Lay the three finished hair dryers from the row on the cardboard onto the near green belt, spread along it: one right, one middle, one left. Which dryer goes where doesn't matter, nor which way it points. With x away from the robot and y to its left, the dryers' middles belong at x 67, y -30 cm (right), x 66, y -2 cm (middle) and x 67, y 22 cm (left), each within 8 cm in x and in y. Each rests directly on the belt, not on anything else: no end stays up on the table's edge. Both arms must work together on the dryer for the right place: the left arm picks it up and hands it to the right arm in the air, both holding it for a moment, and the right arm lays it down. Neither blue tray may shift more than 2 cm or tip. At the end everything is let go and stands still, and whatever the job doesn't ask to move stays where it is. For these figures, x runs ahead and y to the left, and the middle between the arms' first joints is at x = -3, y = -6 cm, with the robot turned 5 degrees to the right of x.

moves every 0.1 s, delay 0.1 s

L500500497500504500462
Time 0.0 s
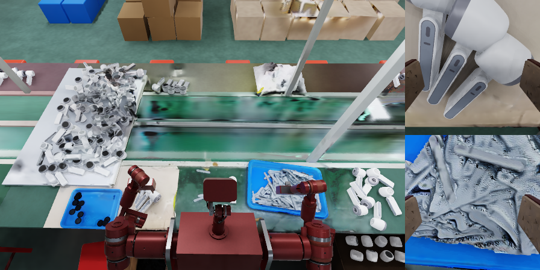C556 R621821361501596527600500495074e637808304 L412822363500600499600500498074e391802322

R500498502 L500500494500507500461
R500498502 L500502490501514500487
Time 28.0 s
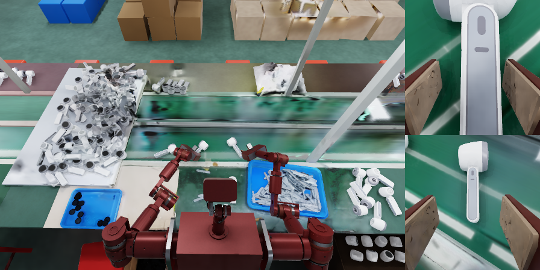C556 R570820436466573560587501549046e597800328 L487849447538581545575501434046e436780347

hold
hold
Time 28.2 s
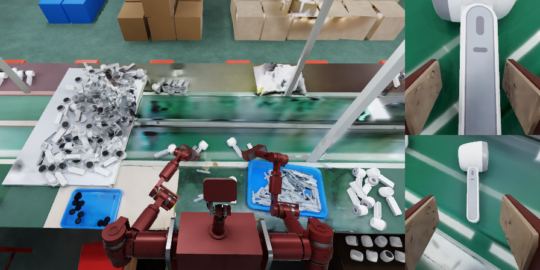C556 R570820436466573560587501549046e597800328 L487849447538581545575501434046e436781347

L498492497
L495484494
L489469489
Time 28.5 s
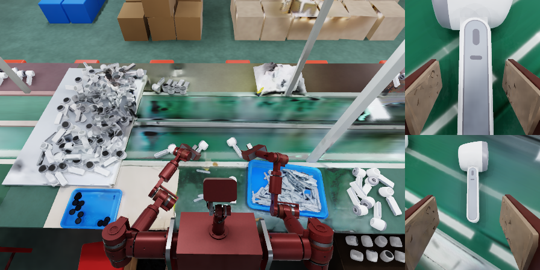C556 R570820436466573560587501549046e597800328 L487845446539580545575500434046e433783346

L485457483
L484454482
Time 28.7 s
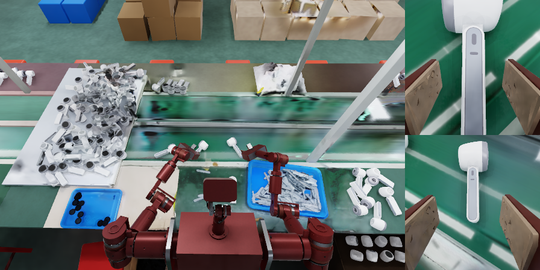C556 R570820436466573560587501549046e597800328 L484835443539580545575500434046e429786344

L484454482e473501502
L488466488e477497504
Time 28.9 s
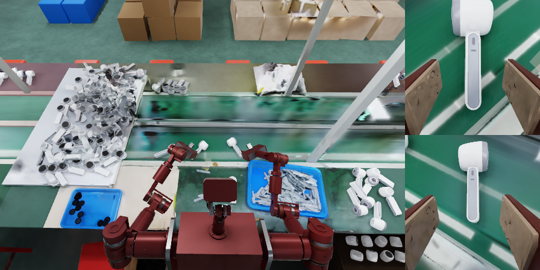C556 R570820436466573560587501549046e597800328 L481824439539580545576500435046e424787344

L491479493
L496490496
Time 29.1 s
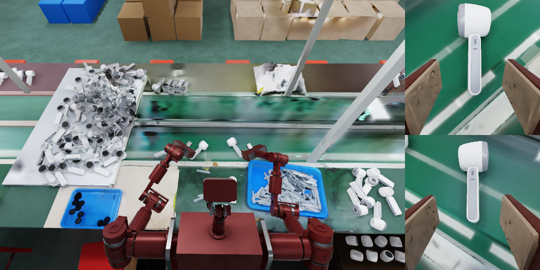C556 R570820436466573560587501549046e597800328 L478820437538581545575501434046e421787345

L499498499
hold
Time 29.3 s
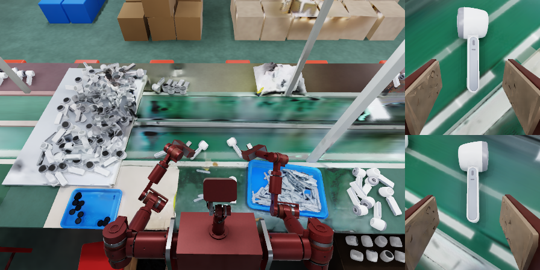C556 R570820436466573560587501549046e597800328 L479819437539580545575501434046e421787345

hold
hold
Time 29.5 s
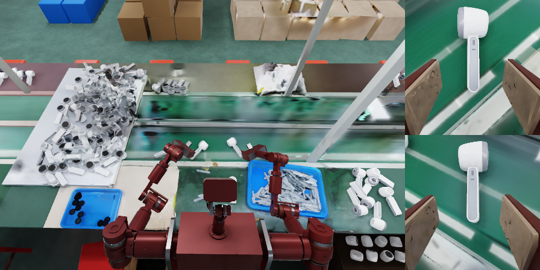C556 R570820436466573560587501549046e597800328 L479819437539580545575501434046e421787345

hold
hold
